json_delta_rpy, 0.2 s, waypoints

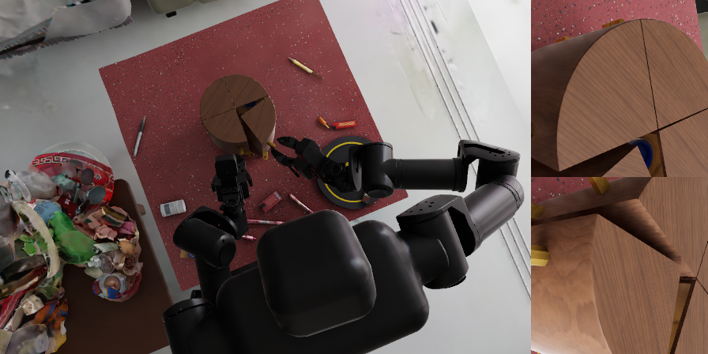R 353 -87 155, 68 46 -58, 55 -84 -1, 26. L 359 55 205, 68 -18 -72, -26 -97 0, 27. Camera 138 42 1349, 12 -5 -99, -38 -92 0

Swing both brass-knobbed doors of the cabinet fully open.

{"right": {"position": {"x": 3.5, "y": -17.7, "z": 0.0}, "rotation": {"roll": -1.0, "pitch": -0.7, "yaw": 3.3}}, "left": {"position": {"x": -7.6, "y": -18.5, "z": -10.0}, "rotation": {"roll": 0.7, "pitch": 3.3, "yaw": -1.2}, "grip": 0.28}}
